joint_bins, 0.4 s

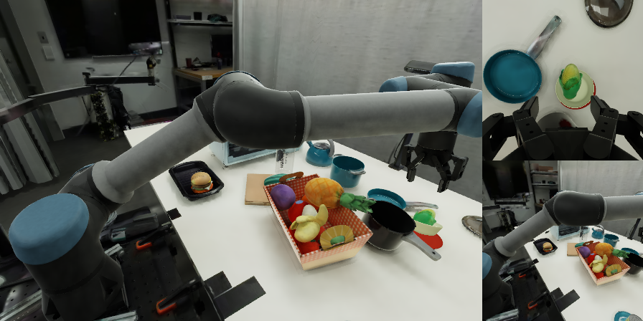R joints -204 -31 30 -93 -97 -21, 837 -269 151, 1 -14 -99, -7 -99 14, 65. Camera 127 -455 518, 46 74 -49, 85 -53 0

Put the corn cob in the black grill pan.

128 129 126 130 128 128 195
